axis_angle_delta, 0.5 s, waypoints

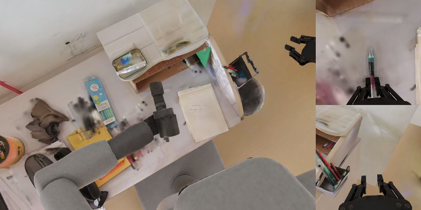R 349 -433 232, 80 43 -41, 53 -83 17, 23. L 301 14 11, 17 -3 -98, -16 -99 0, 9. Camera 173 77 1058, 18 -7 -98, -37 -93 0

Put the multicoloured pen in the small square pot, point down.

right position: 0.1 0.0 0.1; gripper: 2.4
left position: -0.1 0.0 2.4; rotation: -0.25 0.83 -0.49 0.2; gripper: 1.8
